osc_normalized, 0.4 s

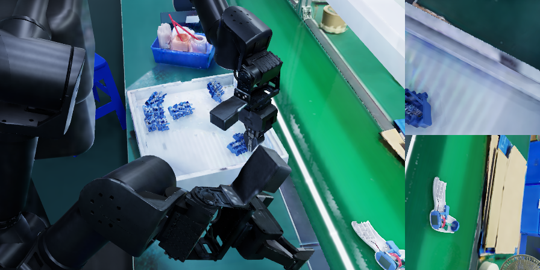R 367 -325 206, 81 22 -54, 27 -96 1, 107. L 398 14 72, 0 -1 -100, -55 84 -1, 0. Camera 161 -708 780, 11 73 -67, 99 -16 -1

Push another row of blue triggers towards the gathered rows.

[0.000, 0.000, 0.000, 0.000, 0.000, 0.000, -1.00, -0.028, 0.085, -0.113, 0.007, -0.003, 0.144, 1.00]
